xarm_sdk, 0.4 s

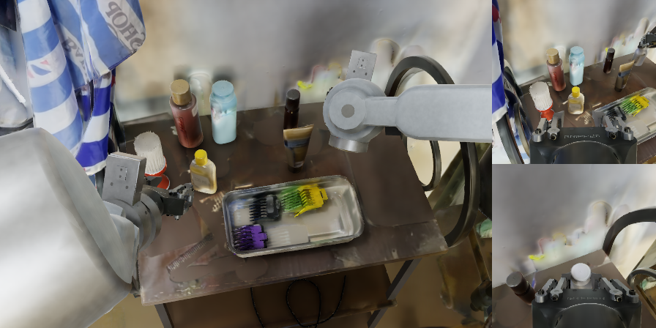R 659 -99 134, 65 -25 -72, -36 -93 -1, 32. L 445 250 229, 68 -24 -69, -34 -94 0, 48. Camera -10 184 957, 55 -6 -84, -11 -99 0
right.set_servo_cartesian([658.9, -99.2, 133.8, -179.5, -44.1, -21.6])
right.set_gripper_position(264)
left.set_servo_cartesian([444.6, 249.6, 228.7, -179.6, -46.1, -20.0])
left.set_gripper_position(400)

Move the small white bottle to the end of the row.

right.set_servo_cartesian([690.3, -136.1, 102.0, -180.4, -44.1, -27.5])
right.set_gripper_position(172)
left.set_servo_cartesian([444.6, 249.5, 228.7, -179.8, -46.2, -19.9])
